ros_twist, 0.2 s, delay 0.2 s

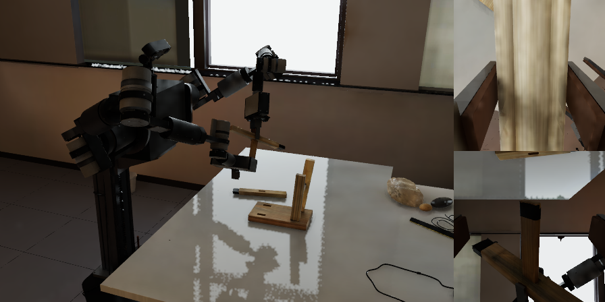R 442 -114 249, 0 88 -47, -100 1 0, 74. L 441 29 321, 10 -44 -89, 61 -68 40, 35. Camera 948 -1676 910, -32 88 -34, 94 34 0

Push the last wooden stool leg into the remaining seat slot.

right_twist: {linear: {x: -0.017, y: 0.001, z: -0.066}, angular: {x: -0.22, y: 0.00, z: -0.01}}
right_gripper: {position: 0.074}
left_twist: {linear: {x: -0.020, y: 0.131, z: -0.042}, angular: {x: 0.15, y: 0.74, z: 1.76}}
left_gripper: {position: 0.000}
